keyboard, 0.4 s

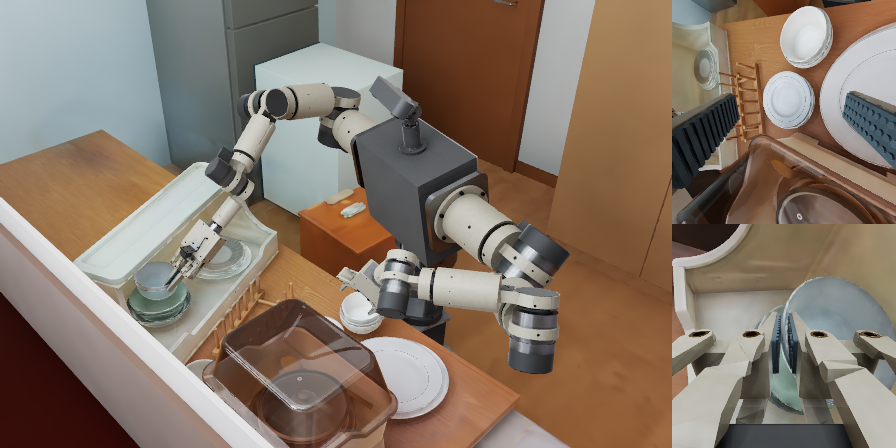R -428 1126 1370, -62 67 -41, -72 -28 64, 6. L 48 1029 1196, -24 80 56, 75 52 -41, 76. Base. Head -8 56. Camera 1271, 0 56 83, 100 0 0

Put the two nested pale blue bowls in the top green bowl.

R> a1 f19 w1 x6
